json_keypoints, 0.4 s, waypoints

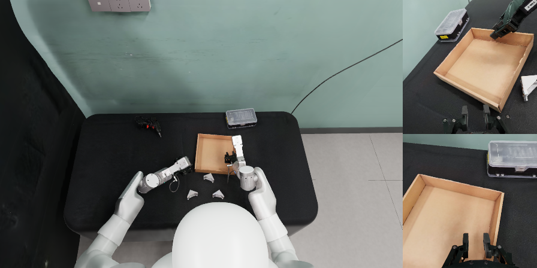R 582 -136 68, 75 14 -65, 18 -98 0, 23. L 534 74 78, 59 -64 -50, -81 -50 -31, 25. Camera -5 44 1288, 50 -3 -87, -3 -100 2
{"right": {"points": [491.4, -152.9, 145.0, 577.7, -115.1, 67.6, 585.4, -157.5, 67.5]}, "left": {"points": [463.9, 150.3, 137.6, 516.0, 62.4, 70.7, 552.5, 85.2, 84.5]}}

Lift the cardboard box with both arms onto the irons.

{"right": {"points": [542.9, -160.9, 147.8, 631.4, -138.3, 67.0, 631.6, -181.9, 66.8]}, "left": {"points": [499.7, 104.0, 158.9, 502.0, 19.9, 70.5, 544.8, 25.5, 77.2]}}
